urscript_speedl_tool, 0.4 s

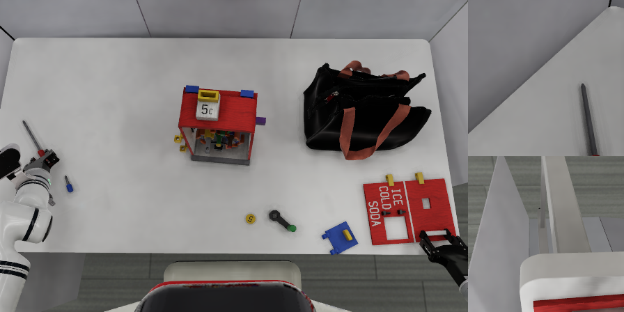R 476 840 22, -5 69 73, -100 0 -7, 50. L -488 840 215, -40 73 55, 81 1 58, 32. Camera 866, 0 97 25, 100 0 0

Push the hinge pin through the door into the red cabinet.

speedl(in_tool([0.000, 0.000, 0.000, 0.00, 0.00, 0.00]), a=5) # right
rq_move(228) # right
speedl(in_tool([0.001, 0.001, 0.026, 0.00, 0.00, 0.00]), a=5) # left
rq_move(119) # left
